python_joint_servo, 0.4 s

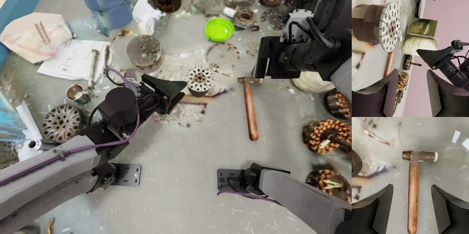R joints -8 77 59 -36 -8 -7, 327 -253 138, 60 6 -80, 5 -100 -4, 59. L joints -37 60 14 33 -2 -90, 252 1 150, 79 -56 -24, 19 -14 97, 45. Camera 40 -11 546, 30 5 -95, 5 -100 -4
right.servo_j([-0.133, 1.337, 1.029, -0.623, -0.141, -0.119])
right.gripper.move(0.059)
left.servo_j([-0.644, 1.052, 0.240, 0.571, -0.029, -1.575])
left.gripper.move(0.045)

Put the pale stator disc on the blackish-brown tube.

right.servo_j([-0.131, 1.320, 1.052, -0.718, -0.092, -0.129])
right.gripper.move(0.060)
left.servo_j([-0.644, 1.050, 0.243, 0.555, -0.031, -1.577])
left.gripper.move(0.046)
